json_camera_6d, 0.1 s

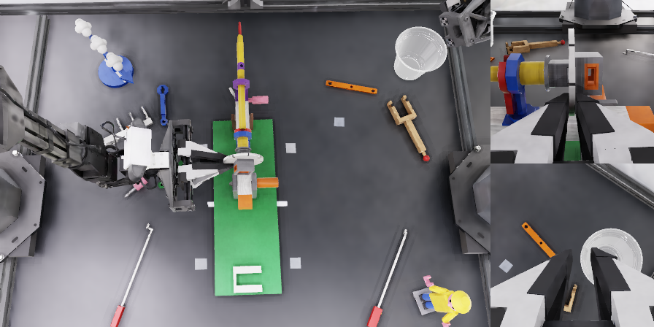R 297 -226 626, -37 -28 89, 81 -57 15, 14. L -31 1 737, 100 -6 1, 6 96 -28, 4. Camera 800, -1 -29 -96
{"right": {"position": [0.297, -0.226, 0.626], "rotation": [-0.463, -0.771, -0.437, 0.806, -0.572, 0.154], "gripper": 0.014}, "left": {"position": [-0.031, 0.001, 0.737], "rotation": [-0.009, -0.282, -0.960, 0.056, 0.958, -0.282], "gripper": 0.004}}

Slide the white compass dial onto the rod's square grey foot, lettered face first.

{"right": {"position": [0.297, -0.226, 0.626], "rotation": [-0.464, -0.771, -0.436, 0.805, -0.572, 0.154], "gripper": 0.015}, "left": {"position": [-0.031, 0.009, 0.737], "rotation": [0.000, -0.282, -0.959, 0.036, 0.959, -0.282], "gripper": 0.000}}
